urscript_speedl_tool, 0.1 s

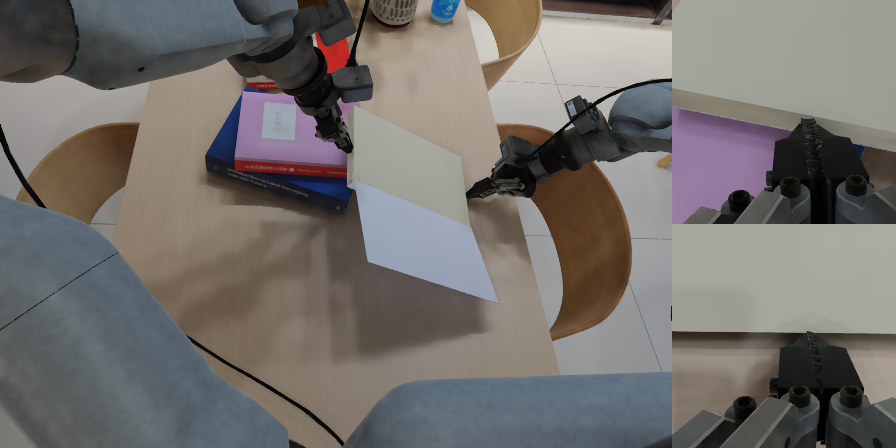R 309 709 510, -66 76 -1, 1 2 100, 0. L 80 595 506, 43 89 11, 23 0 -97, 0. Camera 718, 9 85 52, 99 -10 0

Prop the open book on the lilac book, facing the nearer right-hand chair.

speedl(in_tool([0.009, 0.075, 0.003, 0.03, -0.01, 0.03]), a=5) # right
rq_move(255) # right
speedl(in_tool([0.016, -0.078, 0.012, 0.00, 0.00, 0.00]), a=5) # left
rq_move(255) # left
